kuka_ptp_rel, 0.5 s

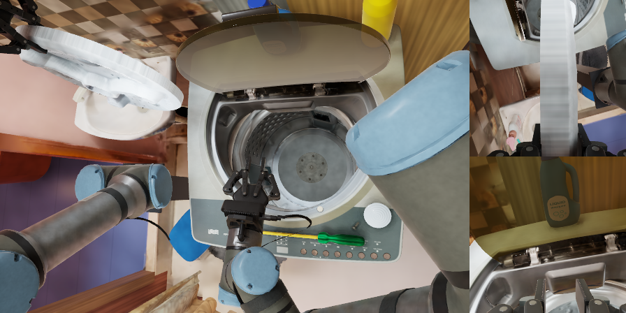R joints 35 -108 -113 -102 40 160, 73 21 133, 93 0 -38, -6 -99 -16, 32. L joints -88 -68 -83 -122 91 105, 271 340 476, -9 0 -100, -97 23 8, 31. Camera 8 -202 856, 10 36 -93, 4 -93 -36

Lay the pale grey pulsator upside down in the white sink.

L: PTP_REL {A1 12.14, A2 2.41, A3 -1.21, A4 -1.30, A5 0.80, A6 16.29}
L: GRIP(0.0)
